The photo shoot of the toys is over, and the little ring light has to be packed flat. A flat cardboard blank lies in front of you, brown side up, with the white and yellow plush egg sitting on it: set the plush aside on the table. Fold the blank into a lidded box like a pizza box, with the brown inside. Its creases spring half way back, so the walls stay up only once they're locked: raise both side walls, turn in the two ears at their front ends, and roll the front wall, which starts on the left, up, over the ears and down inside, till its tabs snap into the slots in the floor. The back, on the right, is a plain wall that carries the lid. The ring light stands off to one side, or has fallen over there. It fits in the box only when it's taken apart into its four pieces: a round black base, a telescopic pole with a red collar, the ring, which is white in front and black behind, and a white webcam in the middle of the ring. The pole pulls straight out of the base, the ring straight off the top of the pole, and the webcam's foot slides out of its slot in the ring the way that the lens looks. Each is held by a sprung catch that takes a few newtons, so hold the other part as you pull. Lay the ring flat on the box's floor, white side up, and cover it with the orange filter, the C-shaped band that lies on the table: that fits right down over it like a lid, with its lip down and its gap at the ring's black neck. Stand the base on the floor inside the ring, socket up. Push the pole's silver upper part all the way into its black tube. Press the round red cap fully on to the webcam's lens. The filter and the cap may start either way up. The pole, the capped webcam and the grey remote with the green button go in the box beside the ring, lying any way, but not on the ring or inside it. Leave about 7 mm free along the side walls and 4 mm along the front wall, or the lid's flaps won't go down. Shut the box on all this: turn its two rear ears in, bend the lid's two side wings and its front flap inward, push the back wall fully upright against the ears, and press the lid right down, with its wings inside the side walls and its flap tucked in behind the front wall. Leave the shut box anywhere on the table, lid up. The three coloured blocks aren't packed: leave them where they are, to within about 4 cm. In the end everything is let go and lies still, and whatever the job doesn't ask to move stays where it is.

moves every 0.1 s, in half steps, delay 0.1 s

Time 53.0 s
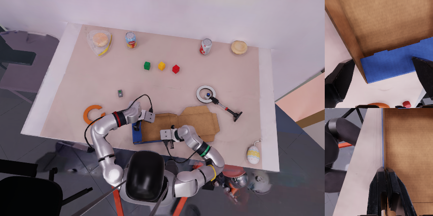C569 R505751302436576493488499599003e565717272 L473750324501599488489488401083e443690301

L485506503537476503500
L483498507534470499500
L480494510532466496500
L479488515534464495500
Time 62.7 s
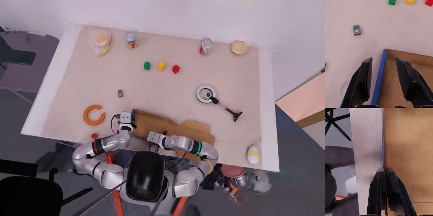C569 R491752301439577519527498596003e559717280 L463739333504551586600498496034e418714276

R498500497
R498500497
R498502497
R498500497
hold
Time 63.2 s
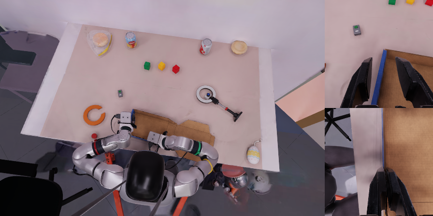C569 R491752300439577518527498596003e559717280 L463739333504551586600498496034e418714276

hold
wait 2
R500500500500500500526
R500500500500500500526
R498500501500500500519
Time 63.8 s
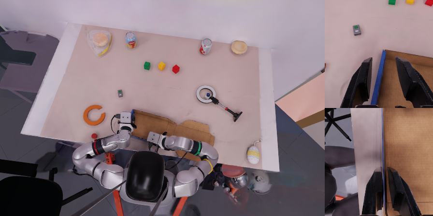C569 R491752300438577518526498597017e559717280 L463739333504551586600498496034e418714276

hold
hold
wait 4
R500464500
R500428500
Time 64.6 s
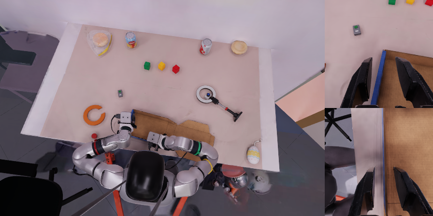C569 R491752300438577518526498597028e559717280 L463739333504551586600498496034e418714276

R528432507501506492500
R557460513504510485500
R556484516504512485500e533448488
R558492522510512483500e533450481
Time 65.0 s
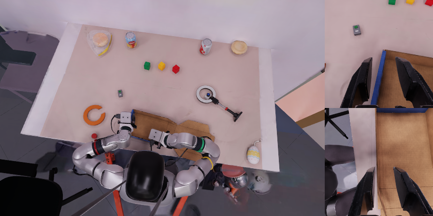C569 R495742302443579521528495596028e559711283 L463739333504551586600498496034e418714276

R563500521509512481500
R573508521509512478500
R579504529513514478500
R583504531515514474500
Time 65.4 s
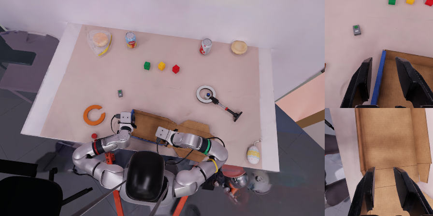C569 R508742306456584531535484592028e565702278 L463739333504551586600498496034e418714276

R578502532515514477500e522466469
R579502533515516477500e520466470
R582504534515516477500
R575506531515514477500
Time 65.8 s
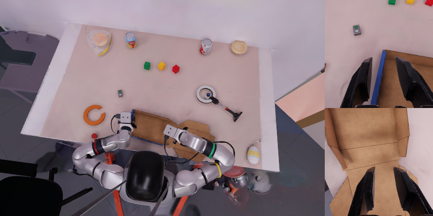C569 R522743312472587541540471587028e569697273 L463739333504551586600498496034e418714276

R579504533517514475505
R581504532514514475505
R584504533514516475500
R585504534514516475500
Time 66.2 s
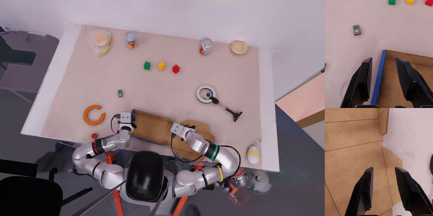C569 R533744316486586549541460582032e571695269 L463739333504551586600498496034e418714276

R589502533515518474500
R587502533515516474500
R588502532515516474500
R591500535515516474500
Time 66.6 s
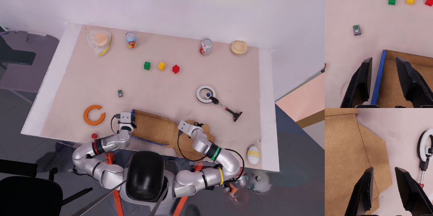C569 R546745321503583556541448575032e572695267 L463739333504551586600498496034e418714276

R592498534515518474500
R591498532517518473500
R594498533517518473500
R589498533517516473500
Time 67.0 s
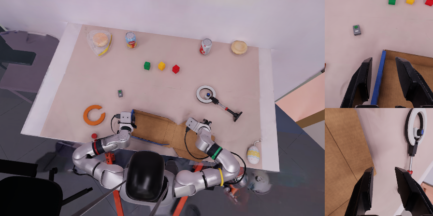C569 R562746327522576562539435565032e573696266 L463739333504551586600498496034e418714276

R589496533517516473505
R588496532517516473505
R586494529515516474500
R563494521510510480500
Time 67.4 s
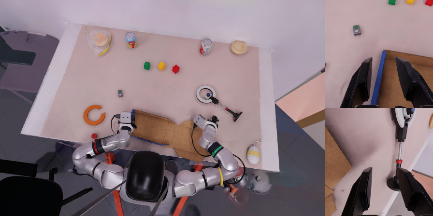C569 R576747333537566565534425556037e572698267 L463739333504551586600498496034e418714276

R555492517510508483500
R549492516508508484500
R546492516509508486500
R542494514508508487500
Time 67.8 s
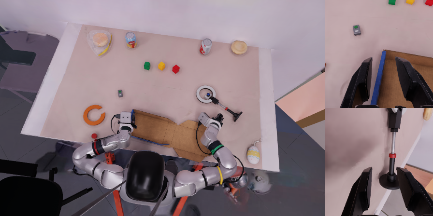C569 R583748335545560566531420552037e572700268 L463739333504551586600498496034e418714276

R537490510509506488500
R533492508507506490500
R529492506506504491500
R528492507506504491500
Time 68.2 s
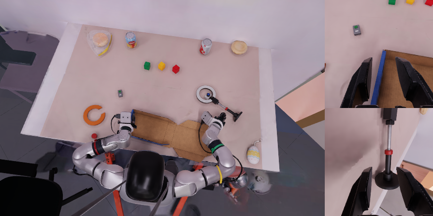C569 R588748337550555566528417548037e571702269 L463739333504551586600498496034e418714276

R528492507504504489500
R525492507504504492500
R521492502502504493500
R514490502504502495500
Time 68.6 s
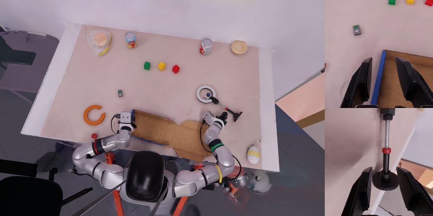C569 R591748338553553566526415547037e570703270 L463739333504551586600498496034e418714276

R510492500
R510490500
R510492500
R510490500
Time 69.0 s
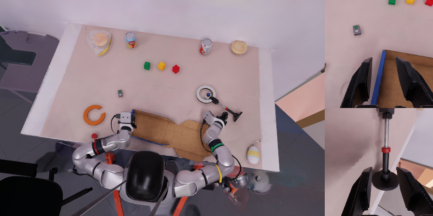C569 R591748339553552567526415546037e570703270 L463739333504551586600498496034e418714276

R510492500
R507494500
R506494501
R503496500
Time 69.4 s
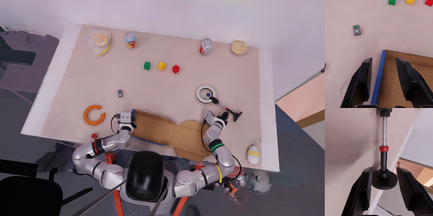C569 R592748339554551567525414545037e570703270 L463739333504551586600498496034e418714276

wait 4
R512510513497504500500
R525520527497506500500
R524516522
R521518522
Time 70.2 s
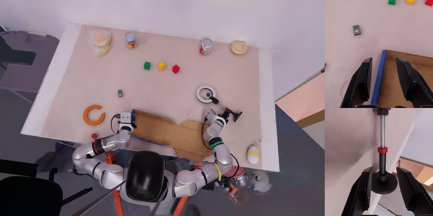C569 R595749341556551565526414545037e569704273 L463739333504551586600498496034e418714276

R521516522498502497500
R517520527
R515510514
R511510512496502498500
